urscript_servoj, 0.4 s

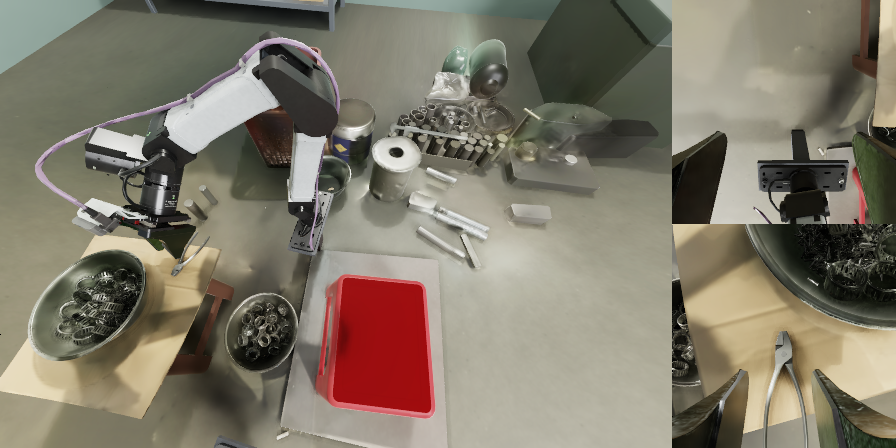R joints 23 78 53 -31 -45 -44, 246 -94 346, 10 81 -58, 99 -14 -2, 42. L joints 11 85 110 -88 5 9, 270 351 510, 46 -1 -89, 0 -100 1, 87. Camera -150 0 811, 11 -46 -88, -97 -24 0
servoj([0.4011, 1.3527, 0.9293, -0.5361, -0.7797, -0.7606]) # right
rq_move(131) # right
servoj([0.1928, 1.4830, 1.9113, -1.5293, 0.0948, 0.1620]) # left
rq_move(0) # left

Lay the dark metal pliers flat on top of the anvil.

servoj([0.4388, 1.4129, 0.8751, -0.3421, -0.7605, -0.7241]) # right
rq_move(130) # right
